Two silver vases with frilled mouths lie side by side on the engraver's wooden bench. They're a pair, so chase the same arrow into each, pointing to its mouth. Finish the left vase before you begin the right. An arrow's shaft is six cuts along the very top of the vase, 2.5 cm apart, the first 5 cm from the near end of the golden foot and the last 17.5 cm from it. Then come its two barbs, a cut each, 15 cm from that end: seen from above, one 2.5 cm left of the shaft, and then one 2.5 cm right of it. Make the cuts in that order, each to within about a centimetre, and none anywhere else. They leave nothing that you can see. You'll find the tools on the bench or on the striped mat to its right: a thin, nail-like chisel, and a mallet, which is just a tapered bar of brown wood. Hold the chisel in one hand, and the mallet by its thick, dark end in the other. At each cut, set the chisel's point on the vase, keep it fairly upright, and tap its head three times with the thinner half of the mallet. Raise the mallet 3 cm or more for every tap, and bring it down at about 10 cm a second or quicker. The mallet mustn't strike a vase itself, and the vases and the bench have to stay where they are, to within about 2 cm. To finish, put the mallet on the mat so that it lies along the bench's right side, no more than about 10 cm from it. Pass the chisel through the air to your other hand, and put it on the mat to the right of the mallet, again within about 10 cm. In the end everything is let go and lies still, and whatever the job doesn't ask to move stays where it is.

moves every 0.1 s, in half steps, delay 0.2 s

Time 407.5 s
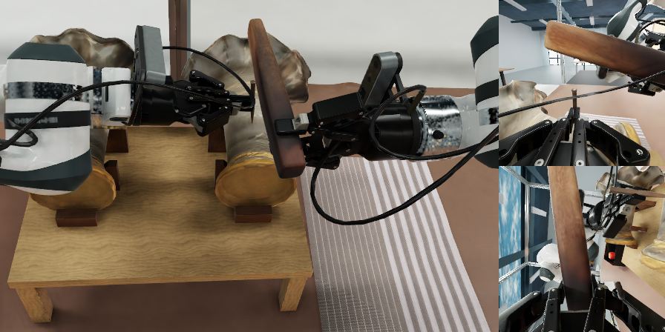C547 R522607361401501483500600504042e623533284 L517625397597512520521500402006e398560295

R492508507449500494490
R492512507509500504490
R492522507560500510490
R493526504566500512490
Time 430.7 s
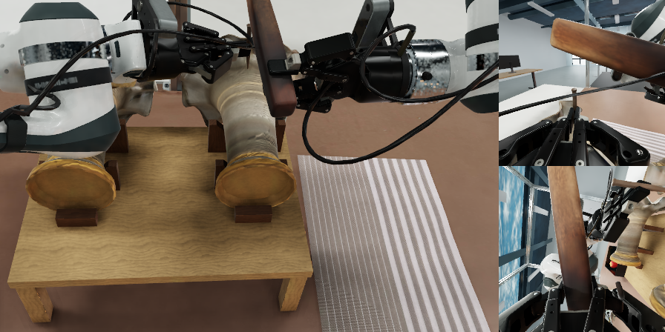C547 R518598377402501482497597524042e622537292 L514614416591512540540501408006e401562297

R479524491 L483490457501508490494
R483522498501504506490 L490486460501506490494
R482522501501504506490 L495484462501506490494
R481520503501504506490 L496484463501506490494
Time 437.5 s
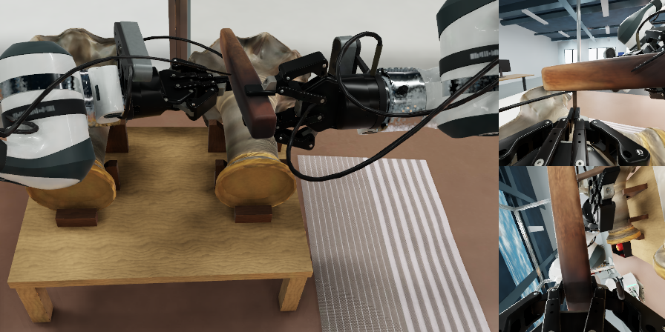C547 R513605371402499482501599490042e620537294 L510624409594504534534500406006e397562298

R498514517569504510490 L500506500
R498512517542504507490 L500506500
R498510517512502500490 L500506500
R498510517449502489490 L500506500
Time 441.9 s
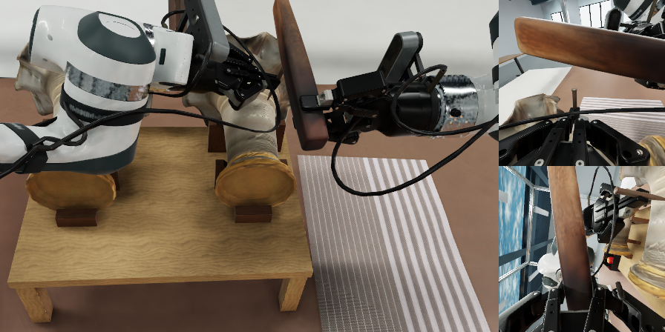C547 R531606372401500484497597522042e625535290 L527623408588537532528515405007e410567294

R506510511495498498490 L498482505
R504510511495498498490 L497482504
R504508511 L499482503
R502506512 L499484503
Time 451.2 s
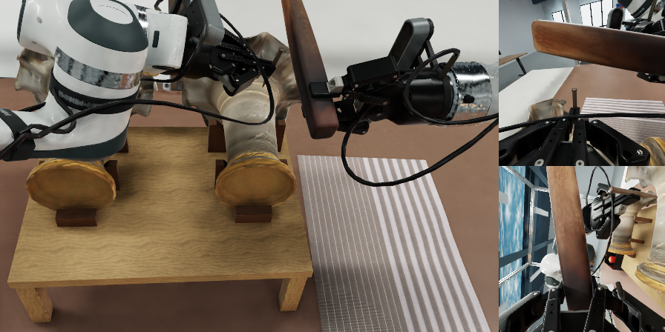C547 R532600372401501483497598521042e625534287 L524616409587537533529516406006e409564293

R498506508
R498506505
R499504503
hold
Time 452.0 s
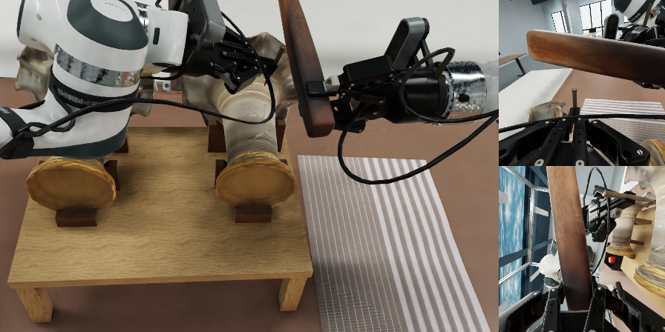C547 R532601374401500483497598521042e625535289 L524616409587537532528515405006e408563292

R501496497
R501496497
R501496497
R501496497
R501496497
R501496497
R502496499
R527498499 L501494481493498499494
R552498499499500498490 L501486463487496498494
R574502489500504484490 L499476435478494498494
R590508476500504470490 L496466409472494499494
R578506467499504469490 L492466411475494500494
R582506458497508461490 L486470412473492501494
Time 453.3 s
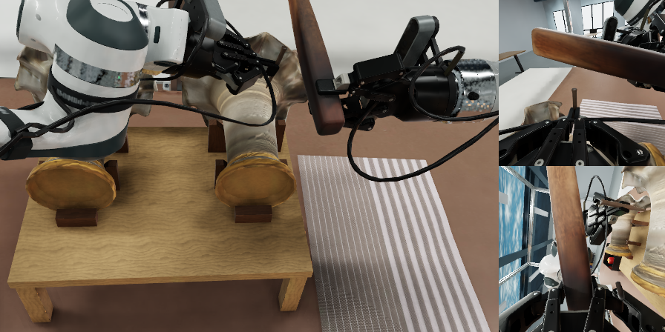C547 R538602375401504484500597522042e626534286 L526614405588537530530507405006e408561291

R585512451496510455490 L480478417471490502494
R572514456495510462490 L479490436477492503494
R578516455496512459490 L481494449474492503494
R586526453496512455490 L483496457470490500494
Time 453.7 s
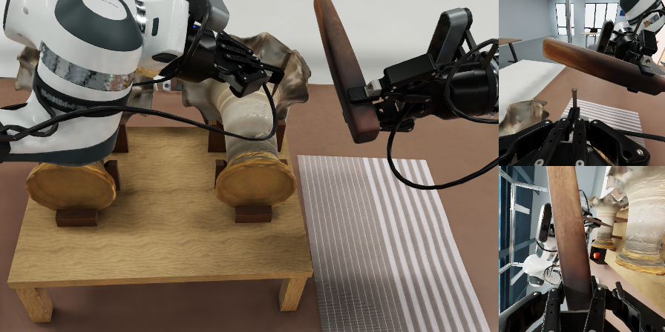C547 R549602371403521486518596523042e628531276 L526610395588540527532493405006e405555286

R569526465496510463490 L486498466475492500494
R569532465495512462490 L490496465474492498494
R572546465495514457490 L492494461470492498494
R567564468496514450490 L491492455465492499494
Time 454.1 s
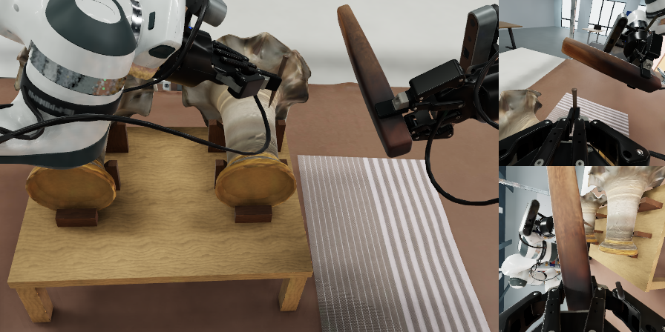C547 R559604366409540490537590522042e629530264 L525611391587543525536479409006e404552283

R559570470496516447490 L489490451462492498494
R542578473497516445490 L488490449461490499494
R532586476499516444490 L486492449461490499494
R522594481499514444490 L485492451463490499494
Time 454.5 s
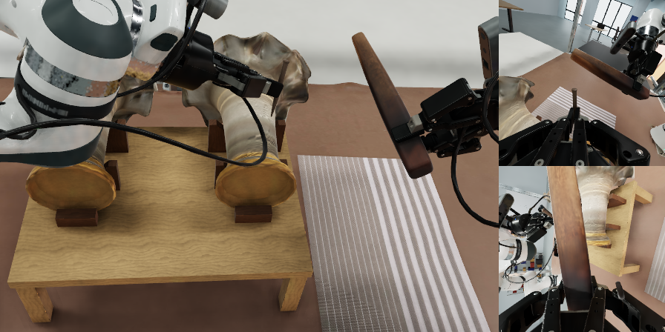C547 R565613364419558493556581518042e629530258 L525610387587545520538463415006e403551282

R517600486498514446490 L485492451463490499494
R518580490499512460490 L485492460473492501494
R518582495499512460490 L487492459473494501494
R518588499499514457490 L486494458470492500494
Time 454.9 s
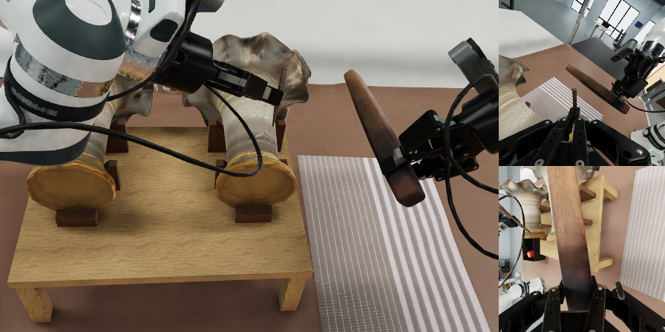C547 R565627361437577497576563515042e626530254 L525610382587547515541447426006e402549281

R517576502501512463490 L486494462475494500494
R511584503500512462490 L486494462475492500494
R511592508499510460490 L487492459472492499494
R512582509499510464490 L487492464475494500494
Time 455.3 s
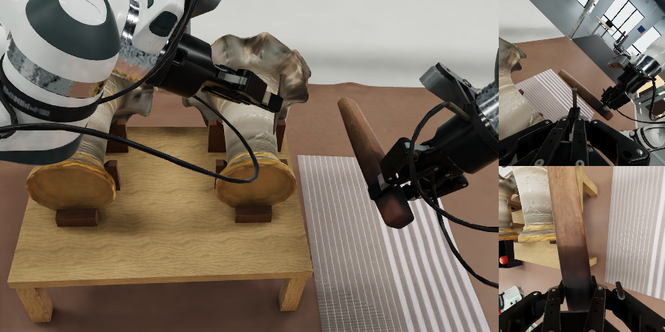C547 R565636360450586499586550512042e624530255 L525610379587547512542438434006e401548280

R508588511500510462490 L487490459472494499494
R509594513499512457490 L486490458470492498494
R509572513500510466490 L485490465477494499494
R505578513501510468490 L485490465475492500494
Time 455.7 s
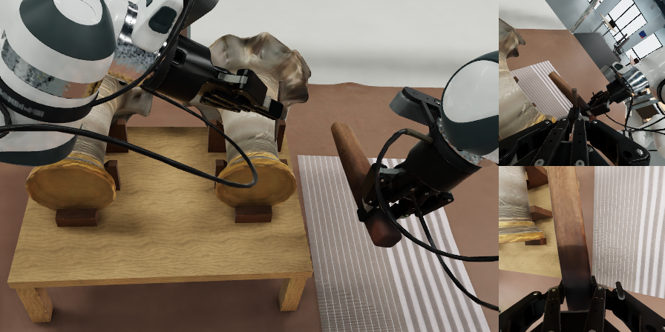C547 R565648360468595501594532508042e622530260 L525610375588547508543428445006e400547279

R507582517502508470490 L486490462472492499494
R506572519502508474490 L485490465477494499494
R501580518501506481490 L485490465477494499494
R499588519501506486490 L485488467477494499494
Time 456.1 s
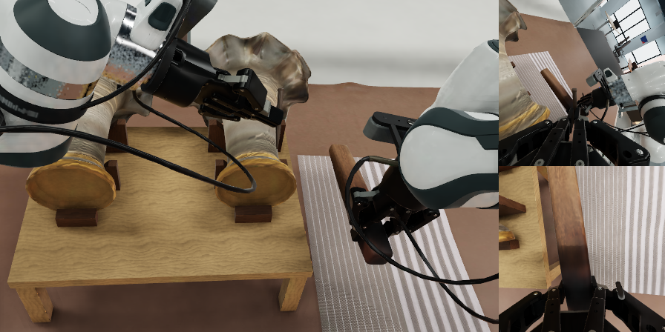C547 R566659359484599501599516505042e620531268 L525610371588547504544422456006e400546278

R497596520502506487490 L485488467474492498494
R495578516500504491490 L485488472481494499494
R494582515501504493490 L485488472480494497494
R494584515500504491490 L486486469480494497494
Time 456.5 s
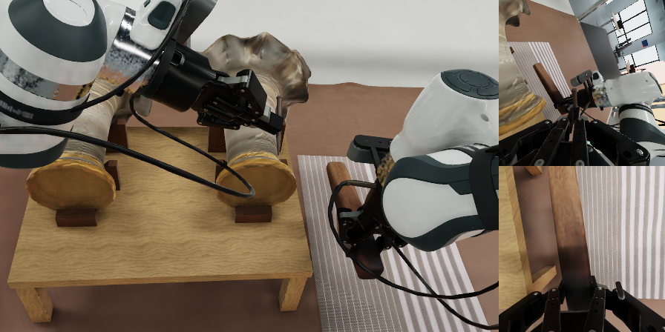C547 R566671359492600502600508503042e620533279 L525610368588547501545417466006e399545277

R495590516501506490490 L486486469478492496494
R492576515501504493490 L486484474482492496494
R490572515502504495490 L487484473479492495494
R490564515502502495490 L487482473478492494494
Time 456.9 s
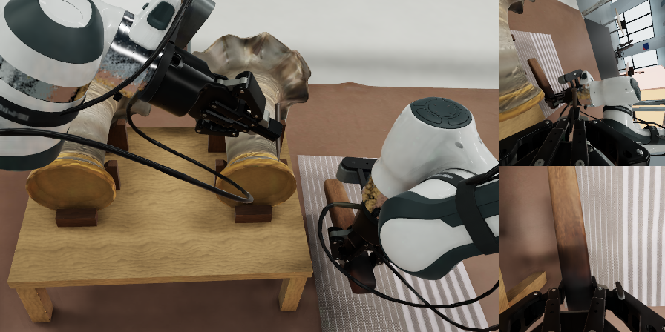C547 R567683359498600501600502502042e620536290 L524611366588547499546415475006e399545277

R490558515503502494490 L489482472478494494494
R491552512502502495490 L488482474481494494494
R491542512 L488482477485494494494
R492536511 L489482476483492493494
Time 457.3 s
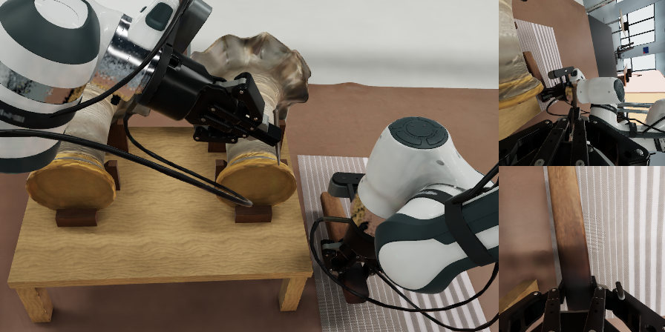C547 R567691360501600501600499501042e619540298 L524611363589546496545412484006e398544276

R493530513 L490482473481492494494
R494530510 L489482472478492494494
R494528510 L489482472478492494494
R493528508 L489482472478492494494
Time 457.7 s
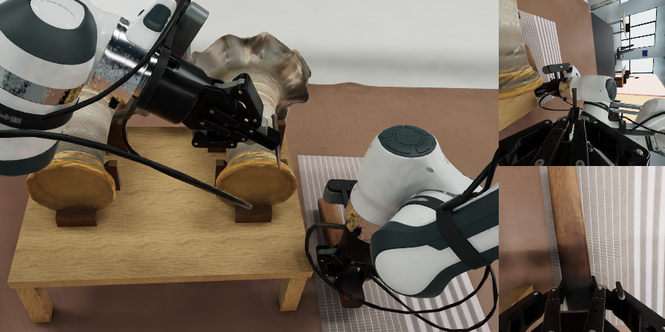C547 R566695360502600500600498501042e618542302 L524611362589545495545411492006e397544276

R495528507 L491482471478492494494
R495524507 L491480475484494495494
R495518507 L491480480491496496494
R495514507 L491480484495496496494
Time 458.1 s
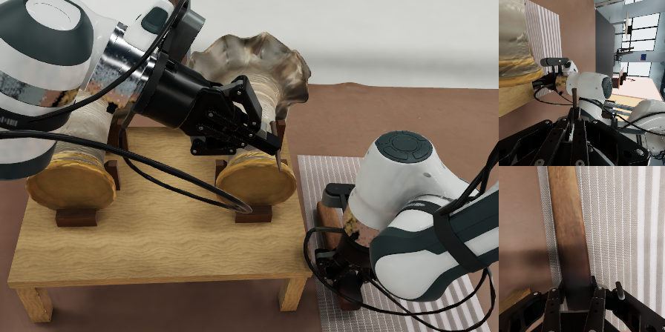C547 R566697360502600500600498501042e617543304 L524611359590544492544410502006e397543275

R494510510 L491482487495496496494
R496510509 L491482487495496496494
R495510507 L491484487495496496494
R496510505 L492486489
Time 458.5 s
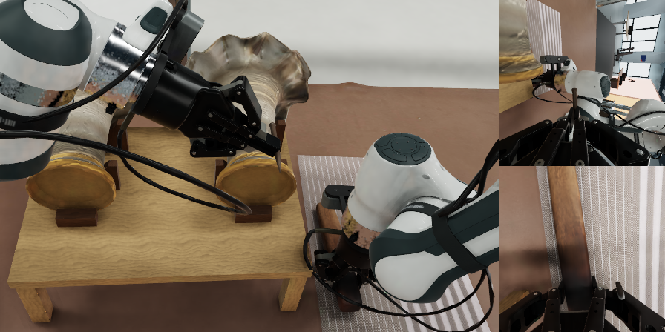C547 R566698360502600500600498501042e617544305 L524610359590543492544410503006e396543275

R496508502 L494490489
R499504503 L497494495
hold
L502502504
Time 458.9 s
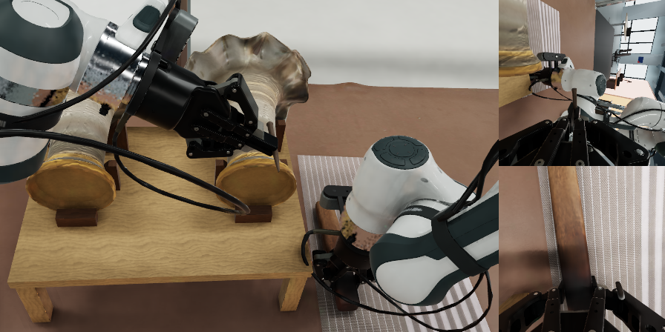C547 R566699361501600502600499500042e617545305 L523608357591542492542409505006e395541273

L503504505
L503504505
L503502505
L503502505
L503502505
L503502505
L505502504
L505502504
L505502504
L505502504
L505502504
L504502503
L504502503
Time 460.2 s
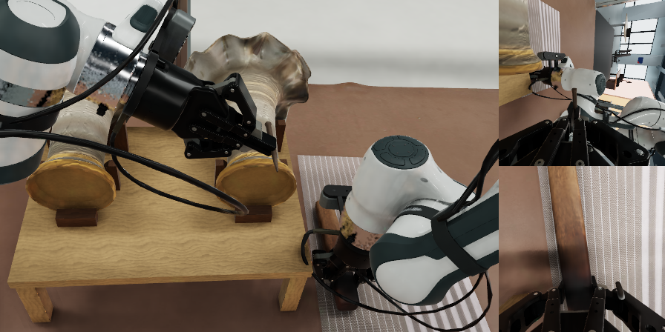C547 R566699361501600502600499500042e617545305 L522608357590542493542410505006e395541273

L504502503
R502502499500500500516 L504500503
R502502499500500500516
R502502499500500500515
R499500498500500500512
R496496500
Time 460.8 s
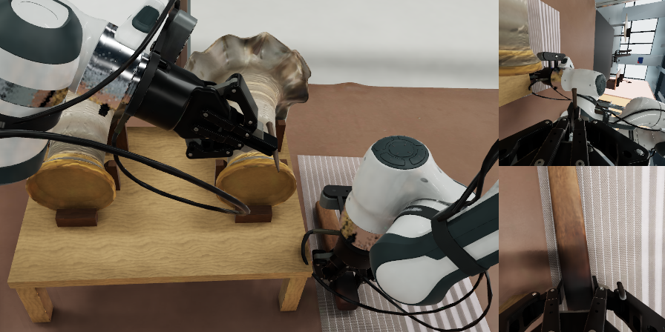C547 R566700361502600501600498500057e617545306 L523608357591542493542409505006e395541273

R492490502
R494490501
R494490501
R494490501
R496490500
R497492499
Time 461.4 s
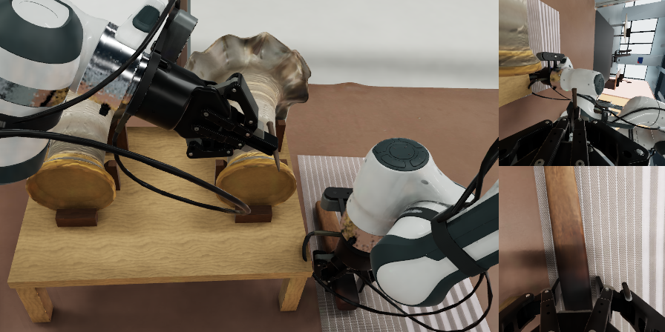C547 R566700361501600501600499500057e617545306 L523608357591542493542409505006e395541273

R499474498
R502454499
R505408497500500504500
R511368494498502508500
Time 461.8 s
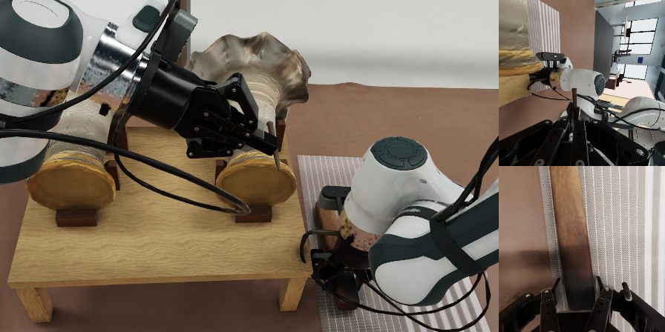C547 R564698362501600502600499501057e617544304 L523608357591542493542409505006e395541273

R519338492498500508500
R528326485499498507500
R528326476499496507500
R523332471499496507500
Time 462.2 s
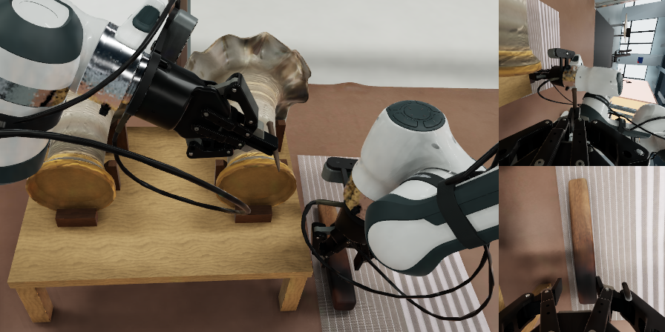C547 R562679364495600502600505499057e619537291 L523608357591542493542409505006e395541273

R511336469499496510500
R499340469498496513500
R481348469495494528500
R467354472493492542500
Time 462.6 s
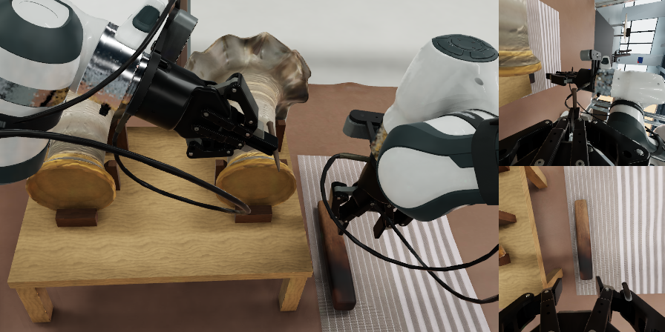C547 R563654362492600502600508500057e620531270 L523608357591542493542409505006e395541273

R456360474495490553500
R449364473495488557500
R440368469493488558500
R432368467494488560500
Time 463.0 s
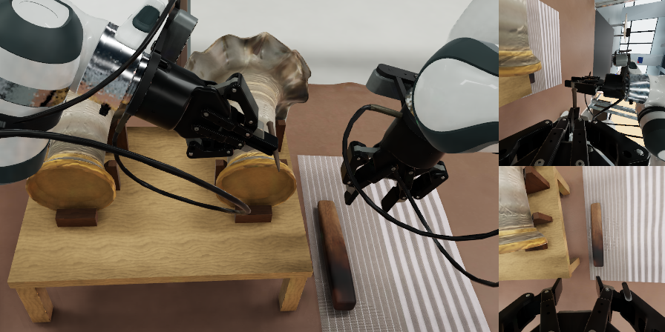C547 R559633360472596500596528501057e622530256 L523608357591542493542409505006e395541273

R427366467494488560500
R426364468497488561500
R420372470497488561500
R417382472498488558500
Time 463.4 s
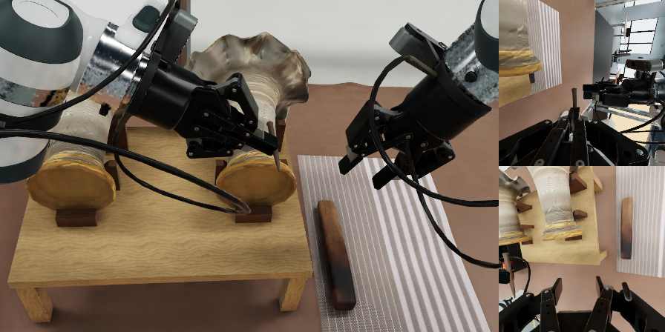C547 R550615356448585496585552503057e625530249 L523608357591542493542409505006e395541273

R429418477498490547500
R444448485500492534500
R456470490500492525500
R463478495500494521500
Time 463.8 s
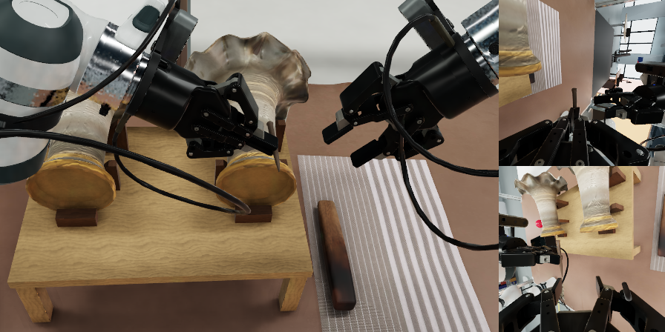C547 R540603352432573493573569504057e627531247 L523608357591542493542409505006e395541273

R467482498502494520500
R466484500502496520500
R466486500502496520500
R470490503501496518500
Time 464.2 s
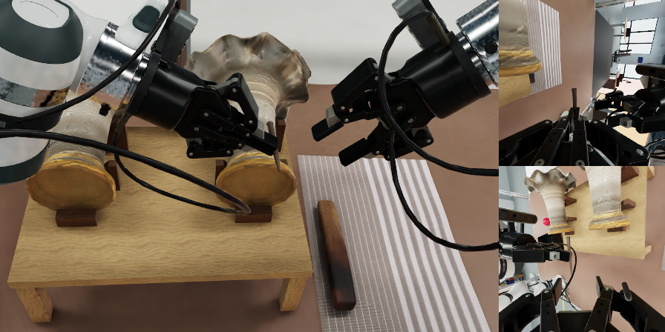C547 R537601351429570492570571505057e628531247 L523608357591542493542409505006e395541273

R476494506501496515500
R481494508500498513500
R482494510502498512500
R482492510502498512500
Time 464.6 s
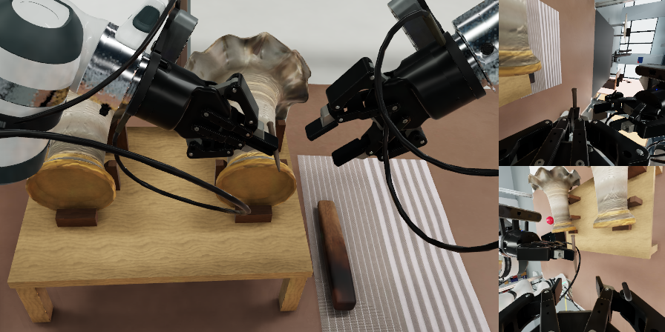C547 R535601350428569491568573505057e628531248 L523608357591542493542409505006e395541273

R482492510502498512500
R486494508501498511500
R490496507502498508500
R496496505
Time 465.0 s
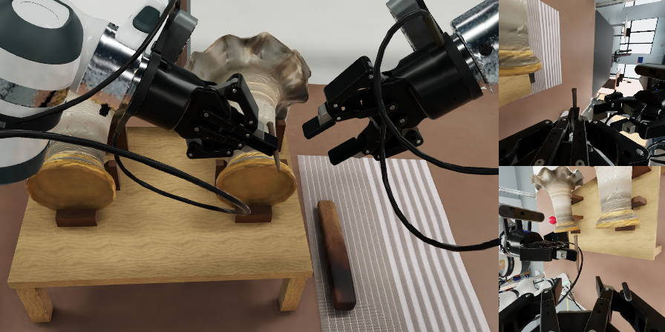C547 R534600351425566491566575506057e628530248 L523608357591542493542409505006e395541273

R497496504
R498496501
R499496498
R499496498
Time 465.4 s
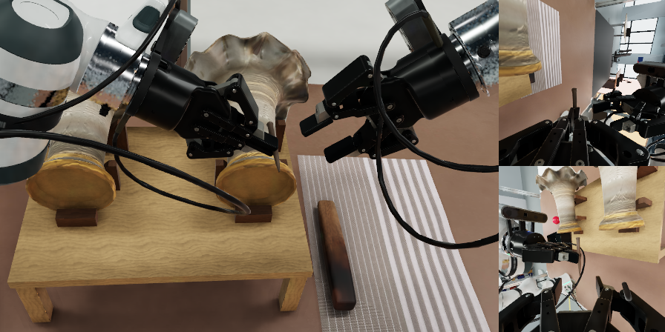C547 R533600352424564491564577507057e628530249 L523608357591542493542409505006e395541273

hold
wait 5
R487514498500500500475
R473526496500500500475
R473528496502500499475
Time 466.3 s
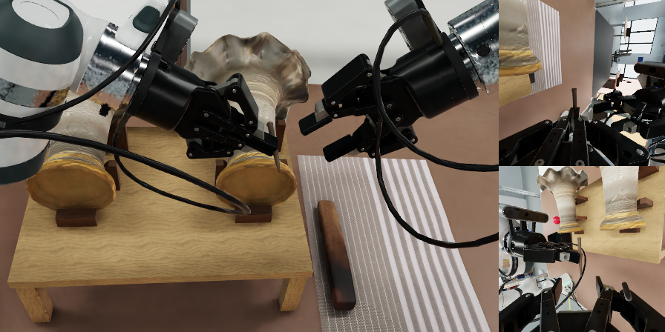C547 R533600352424564491564577507057e628530250 L523608357591542493542409505006e395541273

R470536496502498499492
R472540495
R475538495
R478538496
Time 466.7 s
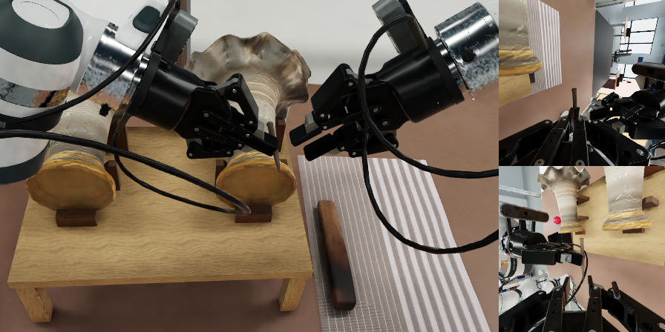C547 R528602351424564491563577508032e627530251 L523608357591542493542409505006e395541273

R482534496
R486528496
R486526496
R486524496
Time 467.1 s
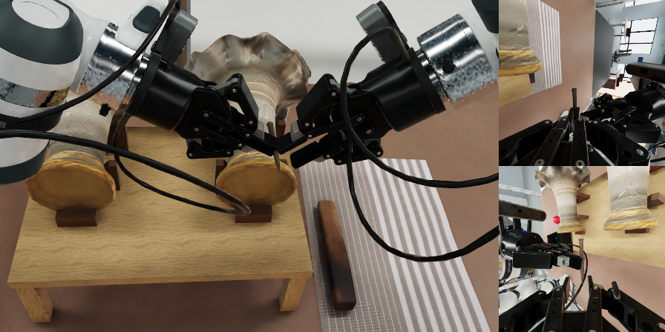C547 R525605351424564491563577508032e626530253 L523608357591542493542409505006e395541273

R485526494
R488524495
R492522498
R496518497
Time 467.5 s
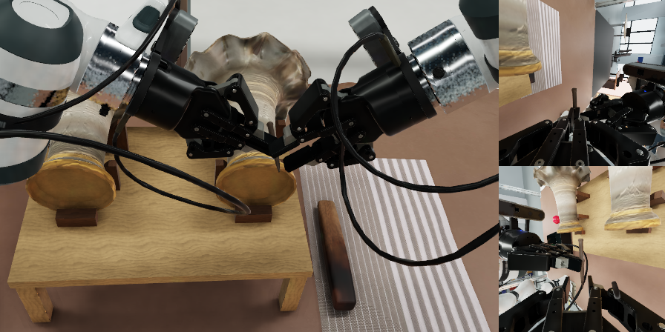C547 R523607351424564491563577508032e626530254 L523608357591542493542409505006e395541273

R499516498
R499514498
R498514496
R498512496
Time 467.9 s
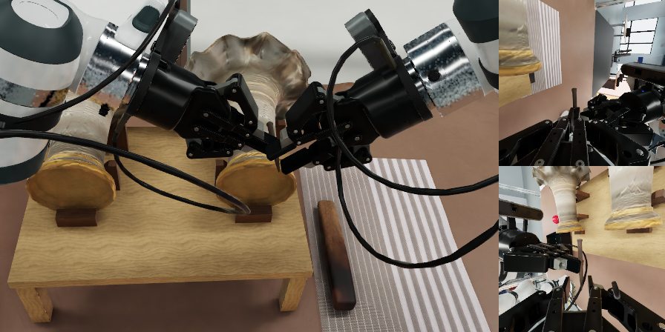C547 R523607351424564491563577508032e626530255 L523608357591542493542409505006e395541273

R501510497
R502506499
hold
hold
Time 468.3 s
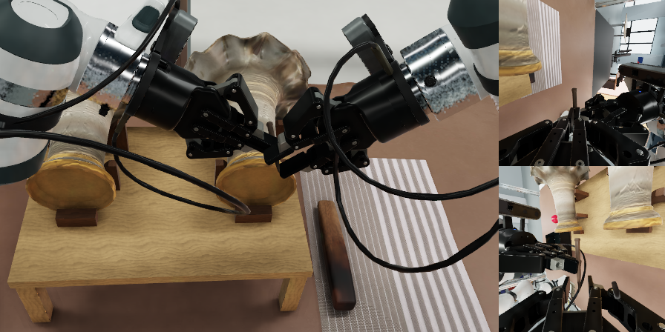C547 R523609350424564491564577508032e625530255 L523608357591542493542409505006e395541273

hold
R501498502500500500468
R500498500500500500468
R500498500500500500468
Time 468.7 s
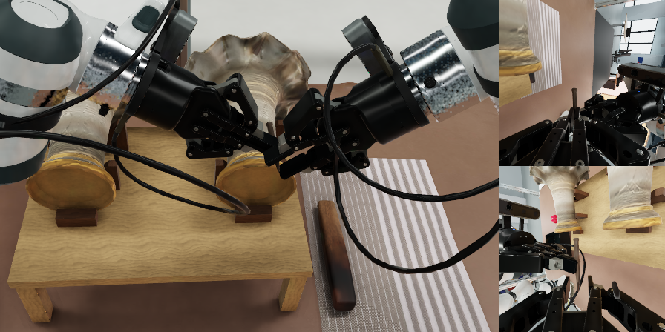C547 R523609350424564491564577508032e625530255 L523608357591542493542409505006e395541273

R500498500500500500485
R503498501500500500495
R503498501500500500495
R503498501500500500495
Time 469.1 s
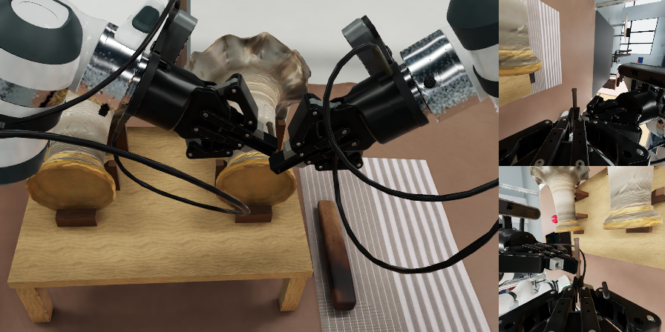C547 R523609350424564491564577508005e625530255 L523608357591542493542410505006e395541273

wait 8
L500500500500500500530
L500500500500500500530
L500500500500500500530
R498498496 L500500500500500500517
R493498490
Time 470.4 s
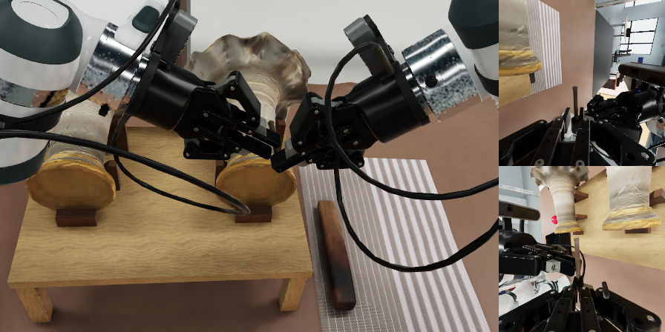C547 R524609351424564492564577508005e625530255 L523608357591542493542410505032e395541273

R493498490
R493498492
R494498494
R496498497
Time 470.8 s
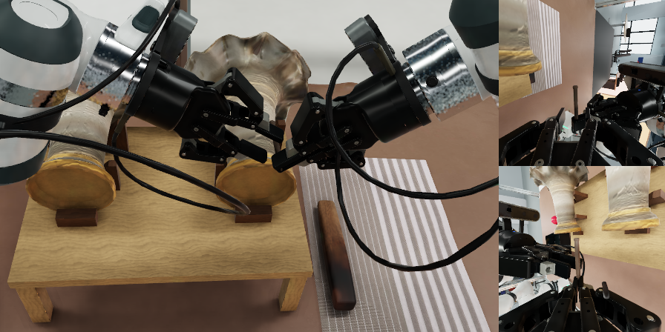C547 R523609351424564491564577508005e625530255 L523608357591542493542410505037e395541273

hold
hold
hold
R516504500 L488494502
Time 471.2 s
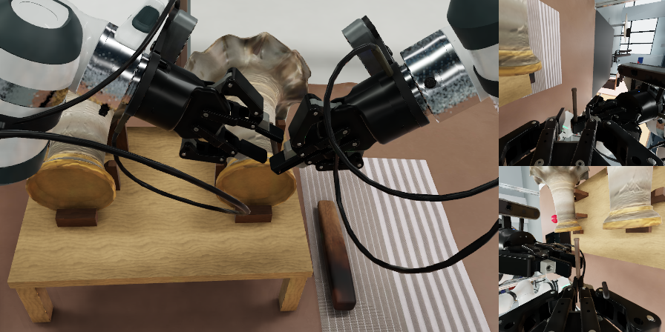C547 R523609350424564491564577508005e625530255 L523608357591542493542410505037e395541273

R531512499 L477488503
R558526502500500496495 L462484502
R582540503501500493495 L454480500
R593548504501500490495 L450480495
R600554512501500481495 L447480495
R600554521502500474495 L447484495
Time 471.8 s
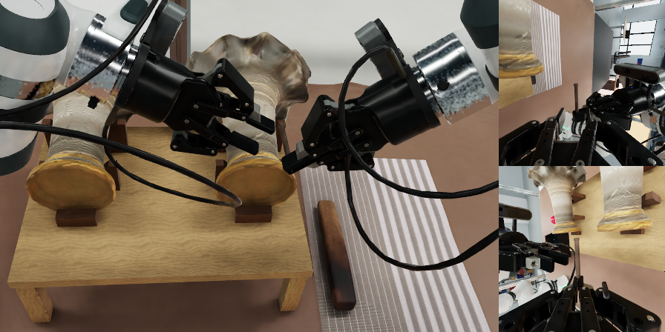C547 R530612352424564491564577508005e626530255 L518605359591542494542409505037e393540271

R598554529503500469495 L447486495
R573542522502500474495 L458492493
R571544525499500473495 L458492493
R574548531498502471495 L458492493502506504500
